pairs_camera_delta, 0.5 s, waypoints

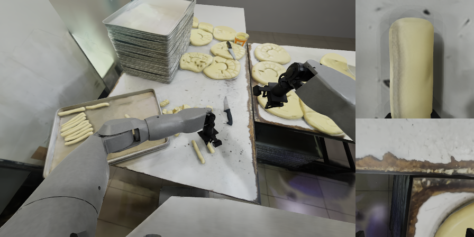R 460 -87 643, 6 38 92, 12 -92 38, 66. L 188 151 772, 16 78 61, -92 35 -20, 24. Base. Head 2 60. Camera 765, 0 -50 -87

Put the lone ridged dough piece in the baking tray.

R: position x=+0 y=+0 z=+0 grip=+1 | L: position x=+3 y=+1 z=-1 rotation rx=+0.0 ry=+0.5 rz=+0.3 grip=+33 | base forward=+0 left=+0 turn_left=+0.0 | head pan=-0.1 tilt=+0.0
